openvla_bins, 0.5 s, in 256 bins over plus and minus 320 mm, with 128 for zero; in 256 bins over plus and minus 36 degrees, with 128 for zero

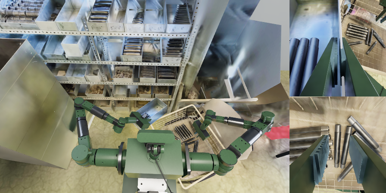R 451 331 1378, 0 54 84, 42 77 -49, 27. L 36 184 1259, 64 10 76, 61 52 -59, 3. Camera 1463, -1 -54 -84

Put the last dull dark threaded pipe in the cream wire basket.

128 108 98 128 128 128 81 128 128 128 128 128 128 0
